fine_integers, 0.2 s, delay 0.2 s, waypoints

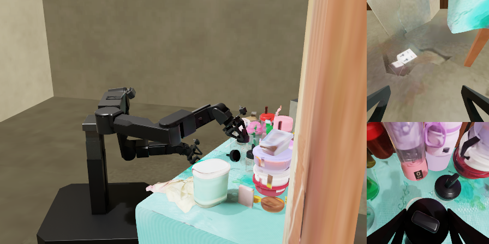R 756 -337 146, 65 -40 -64, -52 -86 0, 56. L 616 261 -244, 86 8 -50, 0 -99 -15, 99. Base. Camera 399 -2004 832, 4 94 -34, 100 -4 0
75553,-33669,14583,25599,-7108,11879,5620,61630,26092,-24419,-26115,1121,-14948,9936,0,0,0

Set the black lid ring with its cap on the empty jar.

77574,-33259,13583,25795,-7288,11523,4631,61623,26090,-24427,-26117,1121,-14947,9936,0,0,9
